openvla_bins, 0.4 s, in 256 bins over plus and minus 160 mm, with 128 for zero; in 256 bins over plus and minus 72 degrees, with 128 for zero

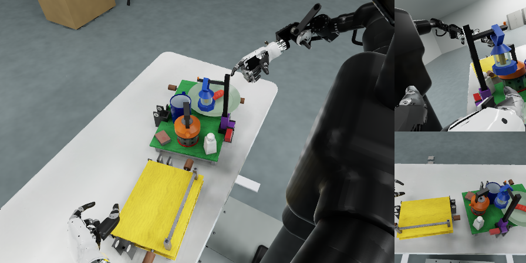R 167 -183 852, -37 68 -64, -87 -2 48, 96, tips -15 88 202, -11 198 203, -29 117 165, -49 121 160, -70 124 156. L -217 173 606, 16 -52 84, -99 -5 16, 48, tips 19 95 206, 20 173 209, 30 114 157, 51 119 153, 72 124 149. Camera 697, 0 -64 -77

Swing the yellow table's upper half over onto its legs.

128 129 128 128 128 128 255 128 128 128 128 128 128 128 128 128 128 128 128 128 128 128 184 187 119 85 126 150 119 128 128 128 128 128 128 128 128 128 128 128 128 128 128 128
